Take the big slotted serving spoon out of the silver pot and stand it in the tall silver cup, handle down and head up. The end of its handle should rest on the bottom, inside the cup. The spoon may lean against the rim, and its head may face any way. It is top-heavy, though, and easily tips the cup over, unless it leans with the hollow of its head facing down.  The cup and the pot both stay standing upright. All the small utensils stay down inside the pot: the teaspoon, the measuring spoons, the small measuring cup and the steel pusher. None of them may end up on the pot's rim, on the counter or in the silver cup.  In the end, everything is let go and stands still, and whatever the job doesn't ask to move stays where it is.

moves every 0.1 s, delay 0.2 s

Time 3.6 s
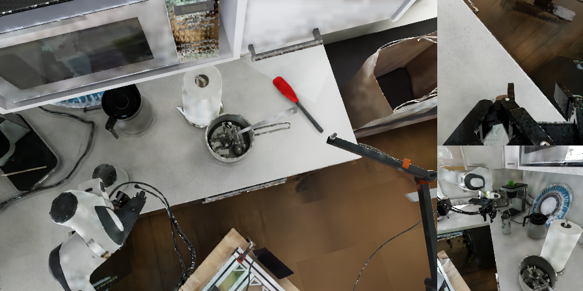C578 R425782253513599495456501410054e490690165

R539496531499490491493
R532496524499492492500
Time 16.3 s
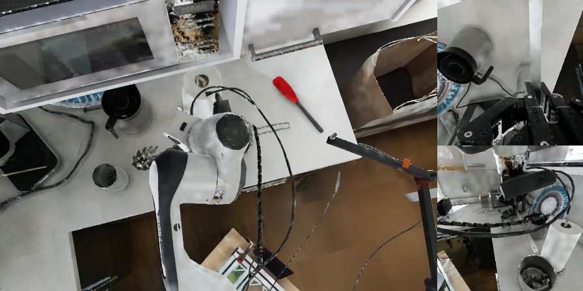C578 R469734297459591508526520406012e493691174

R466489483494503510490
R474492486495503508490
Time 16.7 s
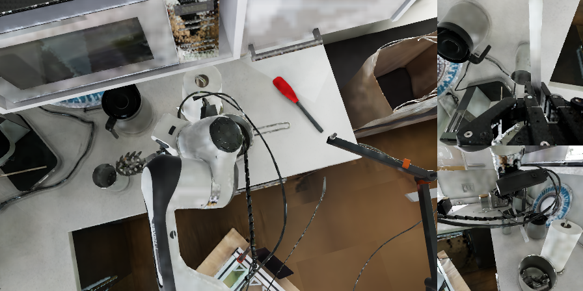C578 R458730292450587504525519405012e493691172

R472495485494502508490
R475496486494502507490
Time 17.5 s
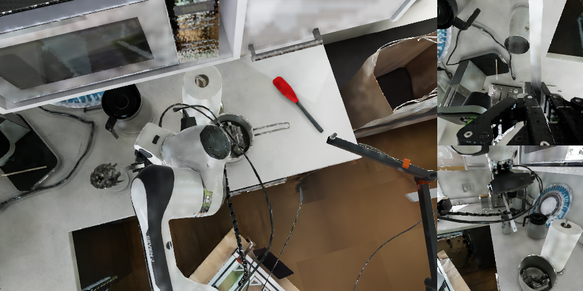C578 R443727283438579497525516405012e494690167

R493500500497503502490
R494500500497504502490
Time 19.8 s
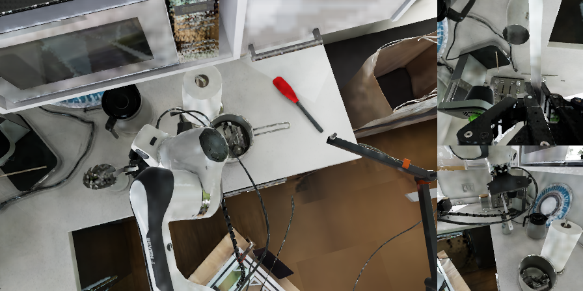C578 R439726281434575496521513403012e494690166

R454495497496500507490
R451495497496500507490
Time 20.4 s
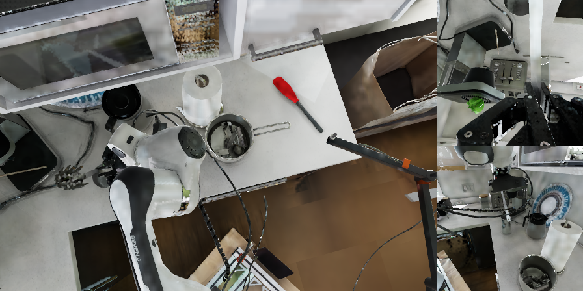C578 R420724280426567491521511403012e492690169

R467498498496500506490
R465501499495500508490
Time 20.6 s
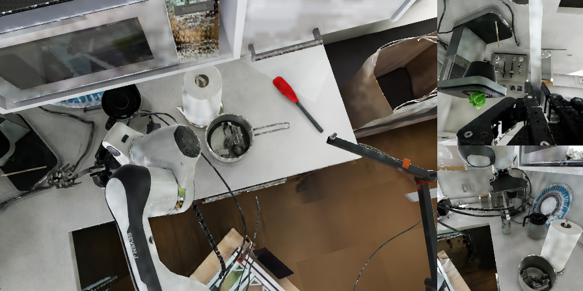C578 R416723280424564491520510403012e492691170

R462502500494500511490
R461502500493501512490
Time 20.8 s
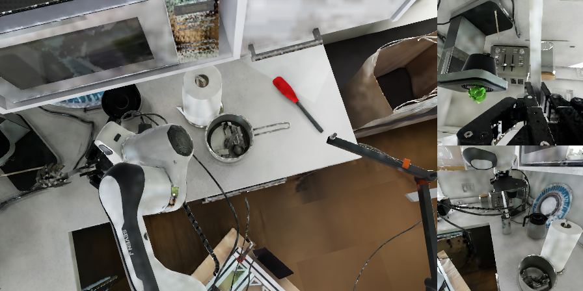C578 R410722280421560489520508402012e491691171

R470518503492500515490
R480532505491500517490
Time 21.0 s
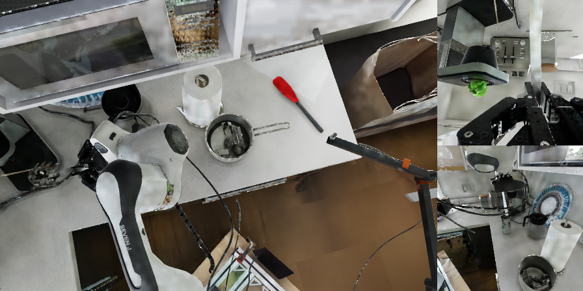C578 R404722280417555487519506402012e490691173

R496544506493500515490
R507550507495499513490
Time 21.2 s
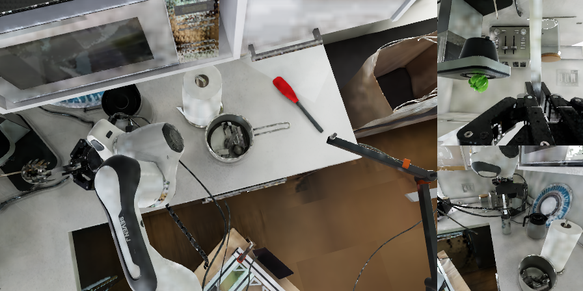C578 R399724281413547485518502402012e488691175

R512541504498499509490
R517536503498499510490
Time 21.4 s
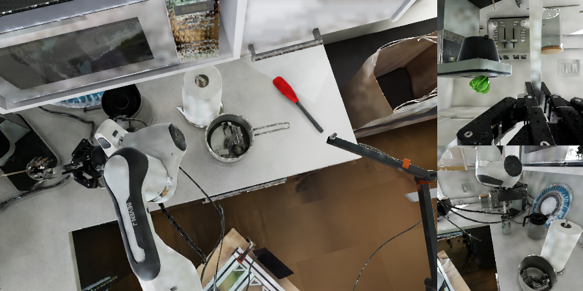C578 R397731282410540484517499402012e487692178

R520532500497498512490
R519527498498497512490
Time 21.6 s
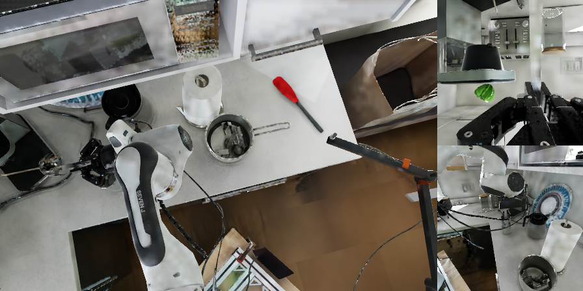C578 R399740285408535484516497401012e486693181

R521530499497497514490
R521533500497496515490
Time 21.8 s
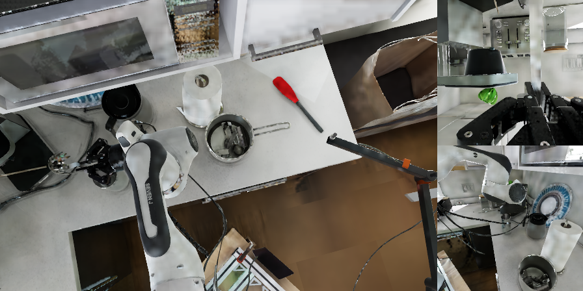C578 R401745286406530484515495401012e486693183

R518528498497496514490
R519531500497496515490
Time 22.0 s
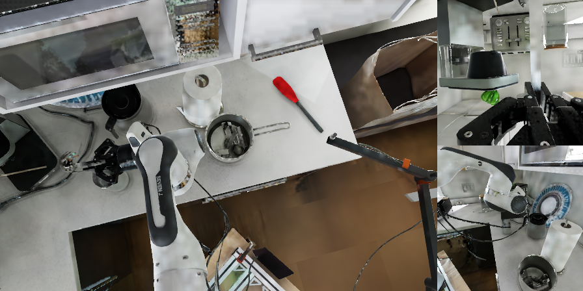C578 R403748287405525484515494401012e486694185

R518529500497497515490
R515521498498497512490
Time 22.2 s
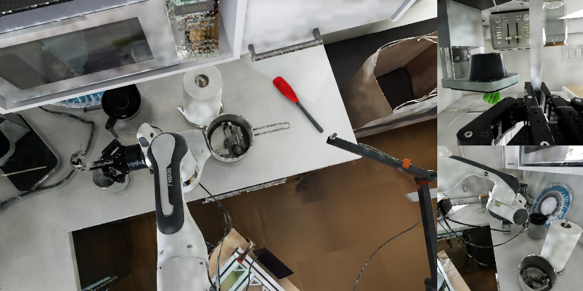C578 R406756288403517483516492402012e485696190

R514519498498497511490
R513514497499497511490
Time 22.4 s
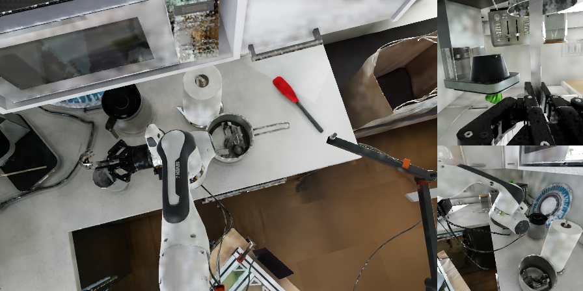C578 R408760289402513483516491402012e484697194

R511509496500497510490
R511508496500497510490
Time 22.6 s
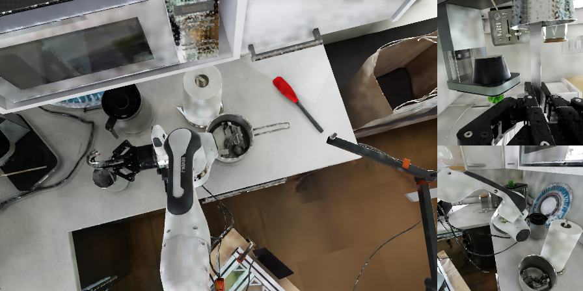C578 R410764290402509483516489402012e483699197

R510506495500497509490
R509504495501497508490
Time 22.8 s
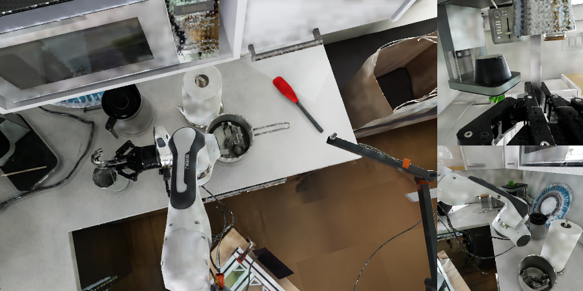C578 R411767290402506483517488402012e483701200

R509502495501497508490
R507498495501497507490
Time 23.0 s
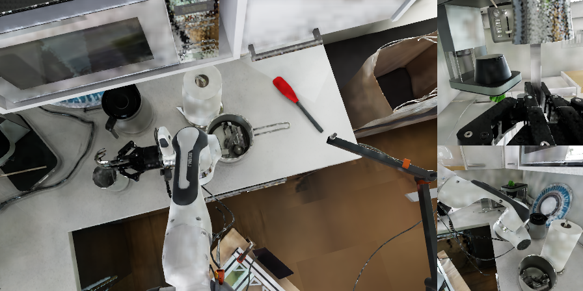C578 R412769290402503483517488402012e483702202

R507498495501497507490
R507498496501497507490
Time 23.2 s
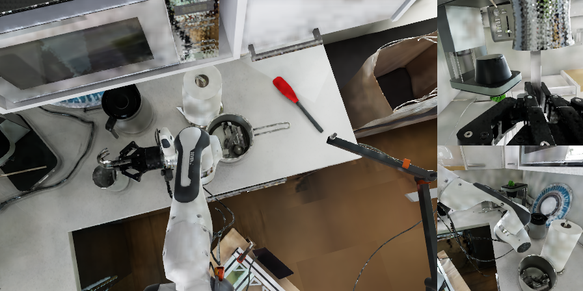C578 R412771290402501483517487402012e483703204

R507500496502497507490
R507500496502497506490
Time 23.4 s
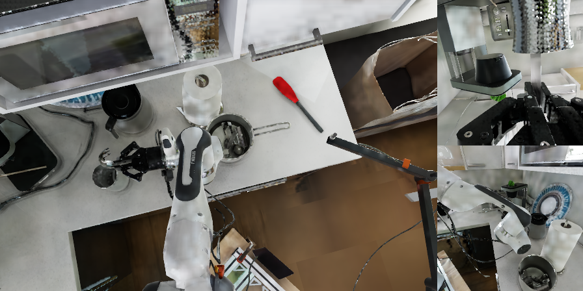C578 R413771290402500483517487402012e483703204

R506499496502497505490
R505499496502497504490
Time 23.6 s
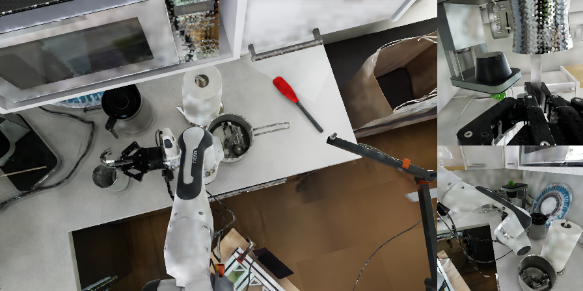C578 R413771290402498483517487402012e483704205

R505498496502497503490
R505498497503497503490
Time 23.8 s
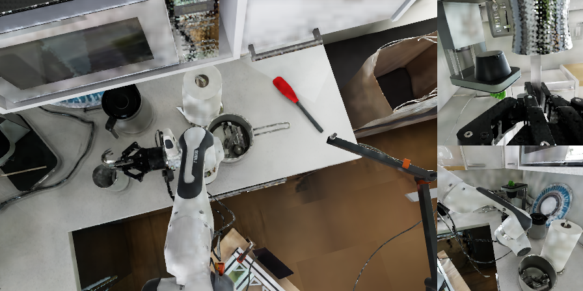C578 R413771290402497483518487402012e483704206

R505498497503497503490
R504498497502497502490
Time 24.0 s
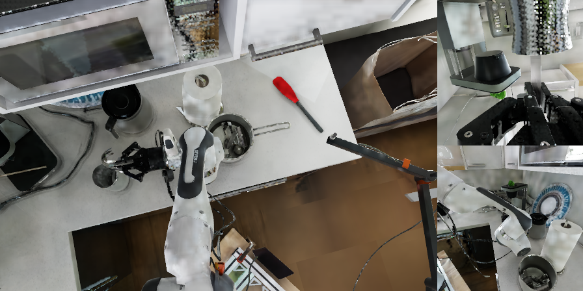C578 R414771290402496482518487402012e483704206

R503498497
R501498497
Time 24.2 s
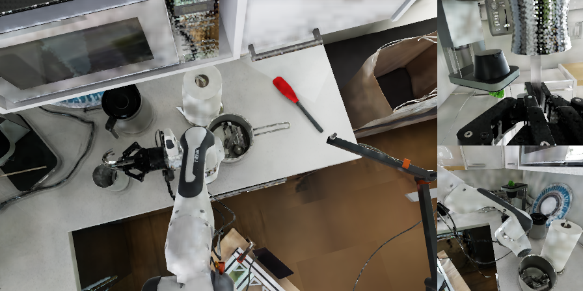C578 R414771290402495482519488402012e483705206

R499498497
R499498497
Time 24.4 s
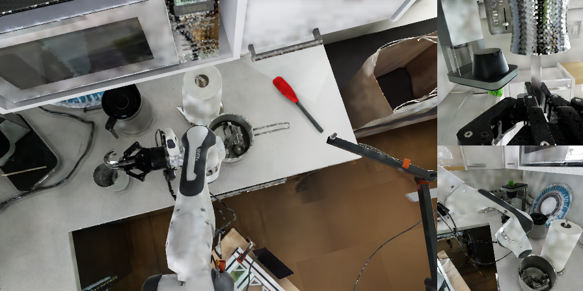C578 R415771290402494481520489403012e483705207

R499499498
R499499498
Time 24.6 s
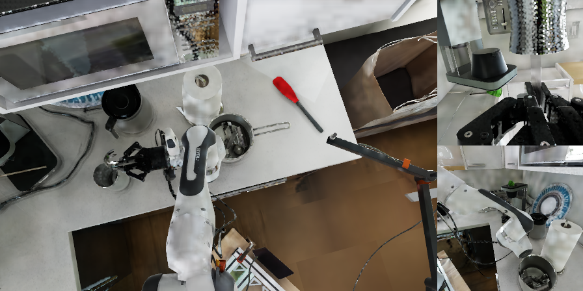C578 R415771290402495480520489403012e483705207

hold
hold
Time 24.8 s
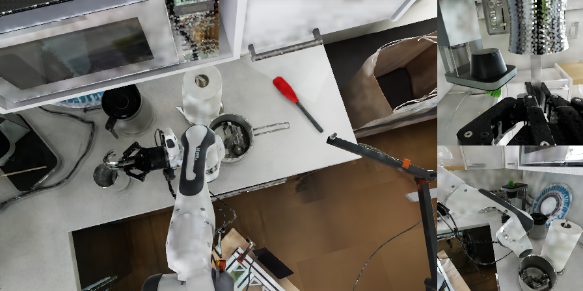C578 R414771290402495480521489403012e483705207

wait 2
R501499499500501500538
R501499499500501500538
R501499499500501500537
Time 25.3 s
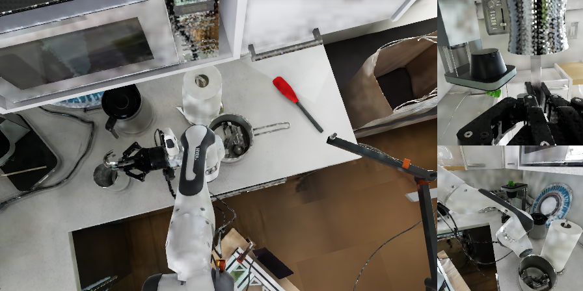C578 R414771290402495479521489403012e483705207

R500499499500501500528
R500500499500501500518
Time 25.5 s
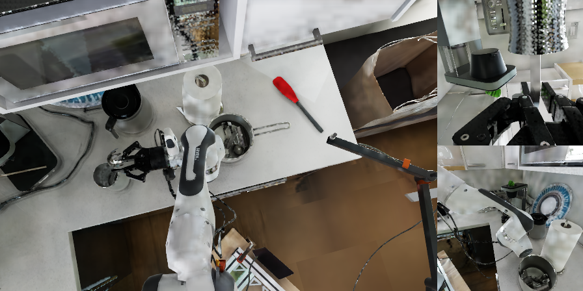C578 R415771290402495480521490403027e483705207

R500501499499500500509
hold
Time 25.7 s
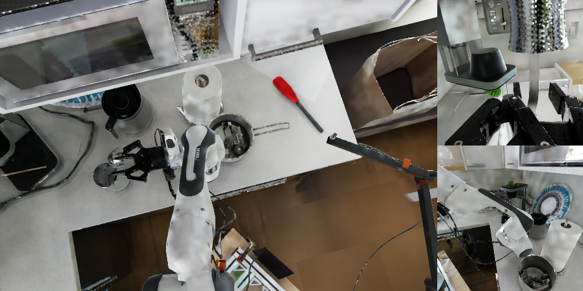C578 R415771290402495480521490403045e483705207

hold
hold
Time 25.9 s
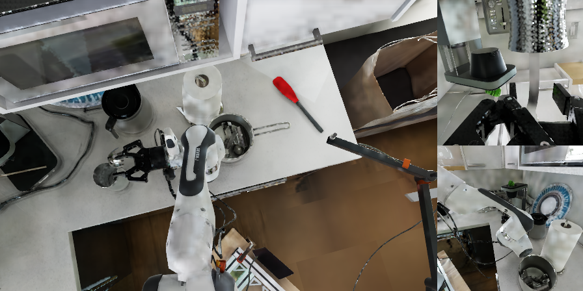C578 R415771290402495480521490403050e483705207

hold
hold
hold
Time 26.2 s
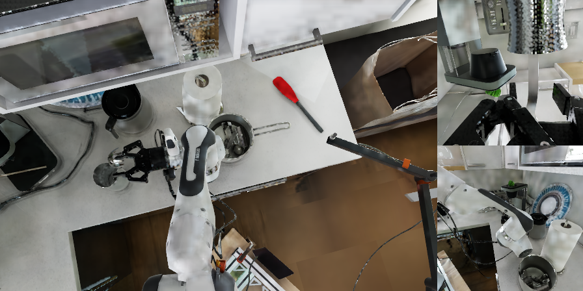C578 R415771289402495480521489403050e483705207

hold
R510499502500500500506
R520499505500500500506
R530497507500500500533
R534496508500500500528
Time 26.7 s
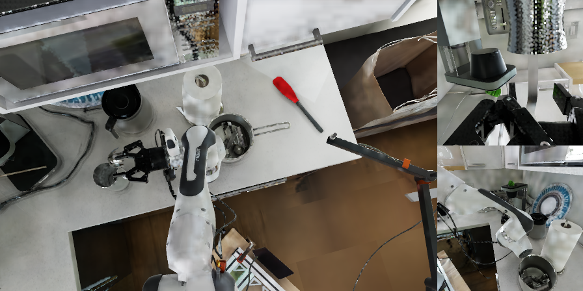C578 R416771290402494480520489403056e484705207

R533496508500500500526
R527497507501499499516
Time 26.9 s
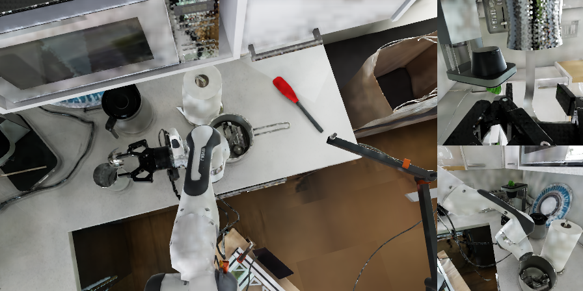C578 R420771290402494481520489403063e485705207

R519498506501498499507
R513498506
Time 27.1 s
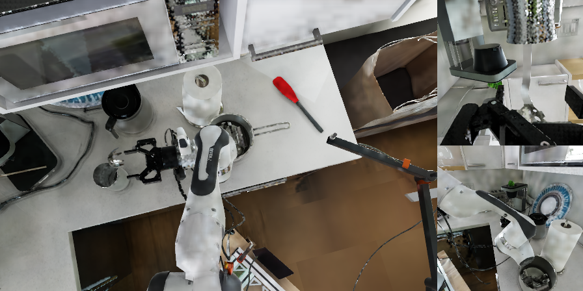C578 R425770291402493482519489402081e486705207

R510498506
R510498506
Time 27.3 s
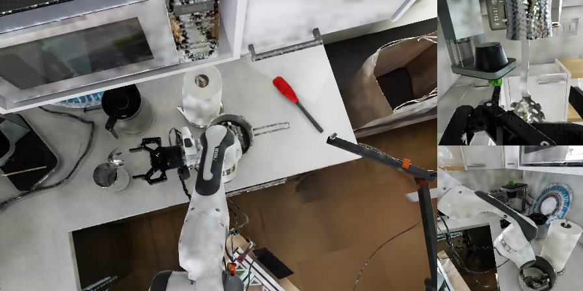C578 R428769291402493482519490402084e487705207

R511498506
R511498506
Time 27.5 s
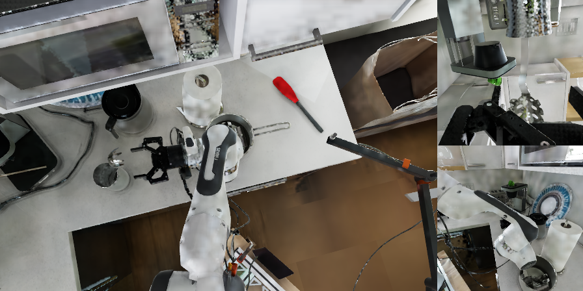C578 R429768291402493482519490402084e488705208

R511499506
R509499506
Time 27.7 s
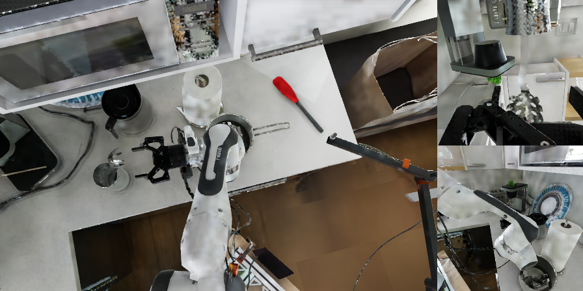C578 R430768292402493482519491402084e488705208

R507501506499498498500
R504501505499498498500
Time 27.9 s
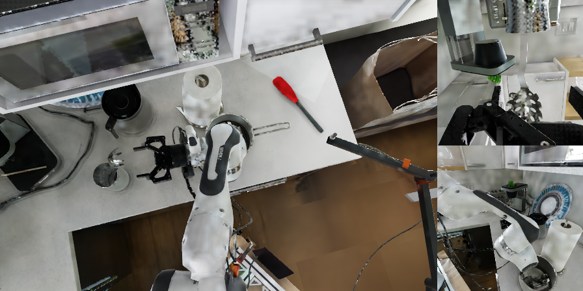C578 R431767292402493482519491402084e489705208

R503502505499498498500
R502502504
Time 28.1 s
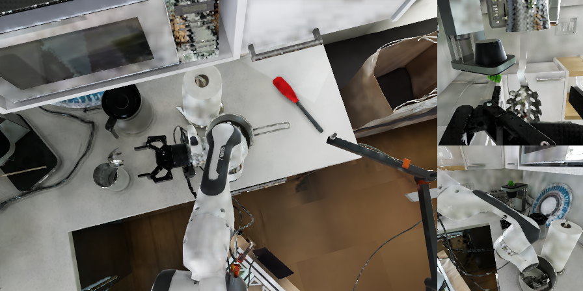C578 R432767292402493482519491402084e489705208

R502502504
R502502504
R502502504
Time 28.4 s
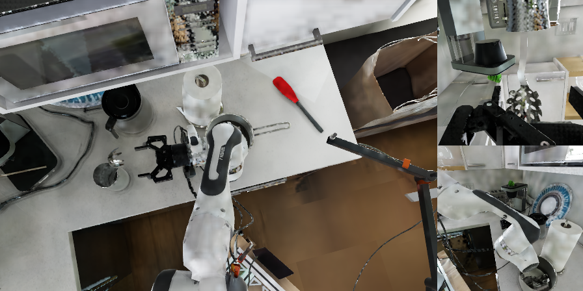C578 R432767292402493482519491402084e489705208

R501503504
R500504503
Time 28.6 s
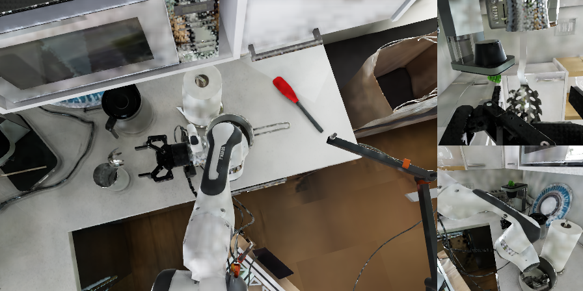C578 R433766292402494481520490402084e489705208

R499503501
R498502500
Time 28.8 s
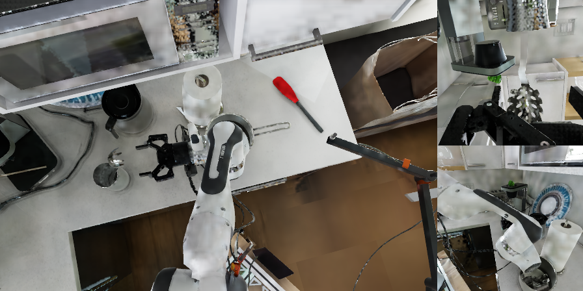C578 R433767293402494480520490403084e489706208

hold
hold
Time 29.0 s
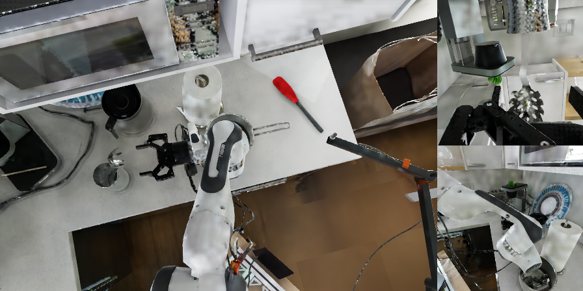C578 R433767293402495480521489403084e488706209

hold
hold
